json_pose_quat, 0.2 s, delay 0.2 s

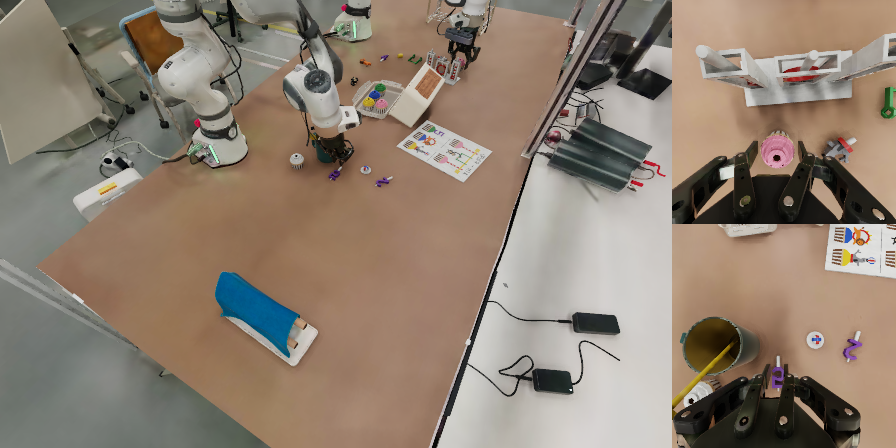R 419 -417 59, 1 25 -97, 100 -5 0, 26. L 574 435 22, 0 0 -100, -97 23 0, 66. Camera 861 -1148 858, -32 50 -81, 86 50 -3
{"right": {"position": [0.419, -0.417, 0.059], "rotation": [0.090, -0.717, -0.685, -0.092], "gripper": 0.026}, "left": {"position": [0.574, 0.435, 0.022], "rotation": [0.000, 0.621, -0.784, 0.000], "gripper": 0.066}}

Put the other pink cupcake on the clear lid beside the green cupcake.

{"right": {"position": [0.417, -0.415, 0.052], "rotation": [0.088, -0.719, -0.683, -0.092]}, "left": {"rotation": [0.000, 0.620, -0.785, -0.001], "gripper": 0.052}}
